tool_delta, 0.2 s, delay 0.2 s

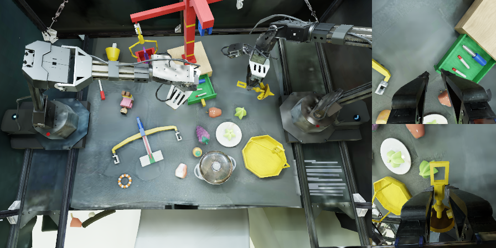R 226 717 363, -18 91 -36, 28 40 87, 15. L -16 731 332, -11 97 20, 54 -11 83, 16. Camera 828, 0 96 29, 100 0 0

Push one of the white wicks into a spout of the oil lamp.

R528464465522525478485 L494534516508491464499
